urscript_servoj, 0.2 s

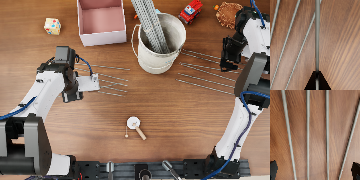R joints -14 136 112 -72 -1 93, 419 -354 35, -11 3 -99, -95 28 12, 91. L joints -2 94 56 -48 -2 76, 288 243 61, 8 1 -100, -98 -20 -8, 3. Camera 24 30 894, 31 -1 -95, -2 -100 1
servoj([-0.2362, 2.3802, 1.9607, -1.2648, -0.0088, 1.6152]) # right
rq_move(4) # right
servoj([-0.0390, 1.6358, 0.9802, -0.8349, -0.0331, 1.3288]) # left
rq_move(247) # left

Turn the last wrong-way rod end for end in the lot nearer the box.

rq_move(0) # right
servoj([-0.0311, 1.5956, 0.9950, -0.8329, -0.0197, 0.7515]) # left
rq_move(255) # left
